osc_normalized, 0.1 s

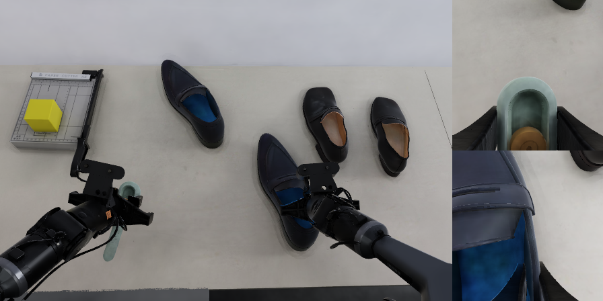R 261 -233 80, 44 -7 -90, 2 -100 8, 7. L 257 173 146, 55 -22 -81, -31 -95 4, 42. Camera -11 3 859, 47 -5 -88, -4 -100 4

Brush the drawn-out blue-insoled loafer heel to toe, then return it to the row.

[0.000, 0.000, 0.000, -0.002, 0.005, 0.002, 1.00, 0.000, 0.000, 0.000, 0.000, 0.000, 0.000, 1.00]
